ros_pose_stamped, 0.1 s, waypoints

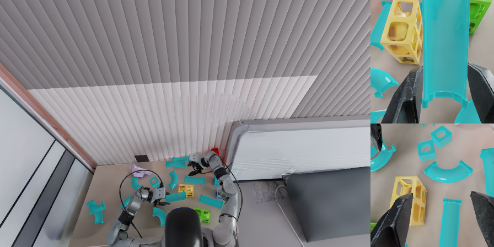R 366 -48 166, -3 77 -64, 98 -10 -16, 57. L 233 83 125, -3 -78 -62, -100 7 -3, 39. Camera -47 -11 1051, 66 -4 -75, -10 -99 -3
right_pose: {position: {x: 0.3664, y: -0.0483, z: 0.1662}, orientation: {x: -0.694, y: -0.580, z: -0.262, w: 0.336}}
right_gripper: {position: 0.0573}
left_pose: {position: {x: 0.2326, y: 0.0828, z: 0.1249}, orientation: {x: 0.611, y: -0.662, z: 0.306, w: 0.309}}
left_gripper: {position: 0.0394}

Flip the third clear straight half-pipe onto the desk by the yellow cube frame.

right_pose: {position: {x: 0.3751, y: -0.0579, z: 0.1547}, orientation: {x: -0.716, y: -0.584, z: -0.249, w: 0.291}}
right_gripper: {position: 0.0583}
left_pose: {position: {x: 0.2335, y: 0.0841, z: 0.1208}, orientation: {x: 0.620, y: -0.681, z: 0.278, w: 0.273}}
left_gripper: {position: 0.0001}
